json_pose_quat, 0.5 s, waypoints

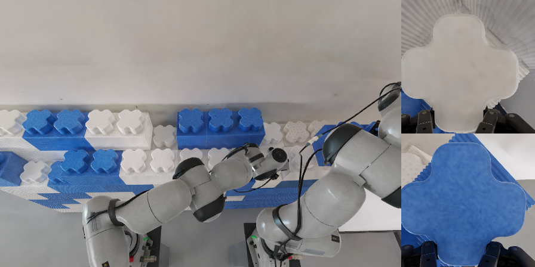R 364 -785 1172, 0 0 -100, -71 -71 0, 57. L 366 -380 797, 13 -9 -99, -69 -72 -3, 57. Camera -80 21 2019, 50 -3 -86, -2 -100 2
{"right": {"position": [0.364, -0.785, 1.172], "rotation": [0.002, -0.924, 0.382, 0.002], "gripper": 0.057}, "left": {"position": [0.366, -0.380, 0.797], "rotation": [0.018, 0.925, -0.373, 0.078], "gripper": 0.057}}

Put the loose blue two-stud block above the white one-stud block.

{"right": {"position": [0.365, -0.786, 1.172], "rotation": [0.001, -0.923, 0.385, -0.001], "gripper": 0.017}, "left": {"position": [0.366, -0.381, 0.772], "rotation": [0.026, 0.926, -0.368, 0.078], "gripper": 0.016}}
